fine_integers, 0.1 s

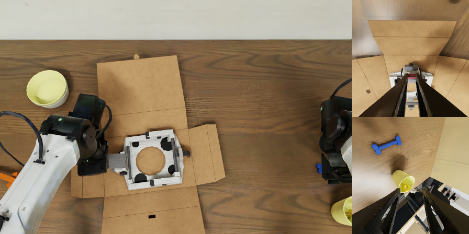R 256 -420 160, -26 -60 -75, -8 -77 64, 45. L 315 203 88, 1 1 -100, 99 14 1, 17. Camera 151 3 818, 37 0 -93, 1 -100 0
25585,-42007,15977,24371,-2083,-2825,4534,31530,20322,8792,20562,23730,241,1750

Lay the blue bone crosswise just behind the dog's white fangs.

26759,-41844,14922,24465,-5343,-1483,4616,31533,20323,8766,20547,23748,234,0
